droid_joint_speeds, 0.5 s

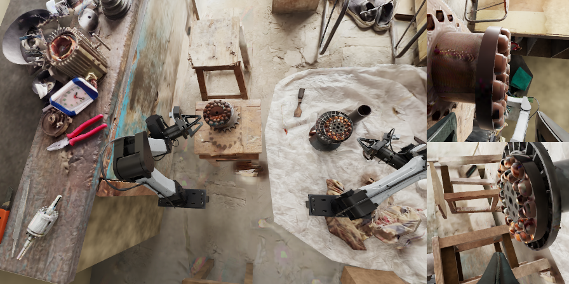R joints -57 167 88 -42 -70 -30, 306 -487 -151, 68 66 -30, -24 -19 -95, 0. L joints 17 104 26 44 76 -57, 323 237 93, 47 -87 -14, 9 -12 99, 61. Camera 2 1 945, 25 19 -95, 5 -98 -18

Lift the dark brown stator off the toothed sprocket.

[0.89, -0.63, -0.41, 0.66, 1.23, 1.31, 1.00, 0.00, 0.00, 0.00, 0.00, 0.00, 0.00, 0.37]
